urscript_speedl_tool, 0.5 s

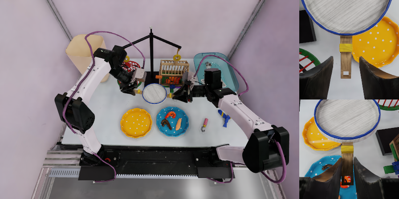R 110 632 398, -95 27 17, 18 0 98, 17. L -94 628 433, 63 77 -11, -18 1 -98, 41. Camera 849, -2 86 51, 100 3 0

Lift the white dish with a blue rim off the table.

speedl(in_tool([-0.001, -0.001, -0.003, 0.00, 0.00, 0.00]), a=5) # right
rq_move(255) # right
speedl(in_tool([-0.009, 0.001, -0.082, 0.17, 0.01, -0.20]), a=5) # left
rq_move(130) # left
